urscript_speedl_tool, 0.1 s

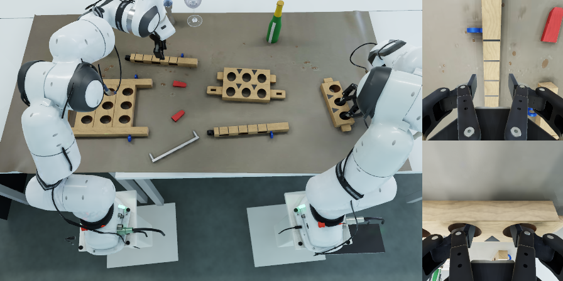R 506 1144 614, -56 82 -9, 17 0 -99, 51. L -221 1089 866, 0 100 0, -10 0 -99, 52. Camera 1160, -1 92 39, 100 2 0

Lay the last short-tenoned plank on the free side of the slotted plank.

speedl(in_tool([-0.006, 0.001, -0.002, 0.00, 0.00, 0.00]), a=5) # right
rq_move(107) # right
speedl(in_tool([0.000, 0.000, 0.000, 0.00, 0.00, 0.00]), a=5) # left
rq_move(102) # left
